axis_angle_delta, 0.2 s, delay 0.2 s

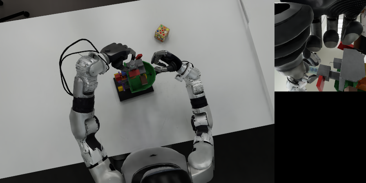R 361 -61 280, -36 90 24, -92 -30 -27, 14, tips -6 -85 130, -9 -112 131, 2 -77 89, 16 -82 84, 33 -86 75. L 374 23 292, -29 -42 -86, 79 -61 2, 23, tips -5 78 133, -7 114 132, 3 80 84, 18 83 80, 32 84 73. Camera 136 38 864, 24 -4 -97, -17 -99 0

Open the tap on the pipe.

right rotation: 0.13 0.87 0.47 0.1; gripper: 1.7; thumb: 0.0 0.0 0.0; index: 0.0 0.0 0.0; ring: 0.0 0.0 0.0
left position: 0.6 2.5 0.3; rotation: -0.34 -0.92 0.20 3.2; gripper: 2.8; thumb: 0.0 0.1 0.0; index: 0.0 -0.1 0.0; ring: 0.0 0.0 0.0
